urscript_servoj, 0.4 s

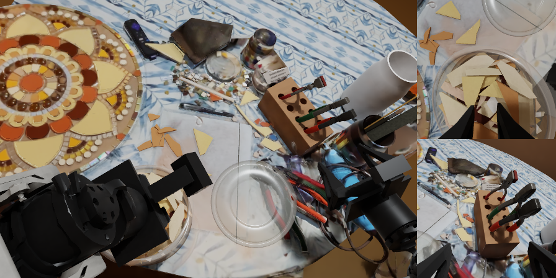R joints 38 -12 5 127 10 -20 -1, 395 -207 165, 93 6 -36, 17 -94 28, 76. L joints 62 68 -100 -128 49 44 4, 374 132 171, 20 -39 -90, -95 -30 -8, 22. Camera 278 165 629, 36 -28 -89, -23 -95 20
servoj([0.6604, -0.2129, 0.0909, 2.2128, 0.1677, -0.3494, -0.0170]) # right
rq_move(41) # right
servoj([1.0868, 1.1847, -1.7471, -2.2356, 0.8580, 0.7678, 0.0697]) # left
rq_move(192) # left

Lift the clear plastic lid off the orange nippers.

servoj([0.7283, -0.3491, 0.1838, 2.2237, 0.4012, -0.3217, -0.0582]) # right
rq_move(73) # right
servoj([1.0412, 1.2375, -1.7189, -2.1715, 0.5096, 0.4855, 0.1859]) # left
rq_move(176) # left
